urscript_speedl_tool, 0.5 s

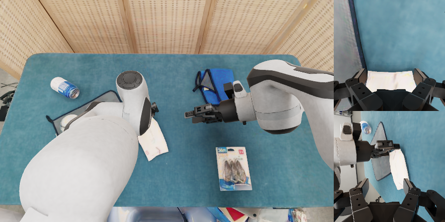R 96 613 210, -87 50 -2, 50 87 1, 62. L -99 751 253, -1 100 0, 92 1 39, 85. Camera 773, 1 93 36, 100 -1 0

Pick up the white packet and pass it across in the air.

speedl(in_tool([0.000, 0.000, 0.000, 0.00, 0.00, 0.00]), a=5) # right
rq_move(69) # right
speedl(in_tool([0.000, -0.001, 0.022, 0.00, 0.00, 0.00]), a=5) # left
rq_move(1) # left
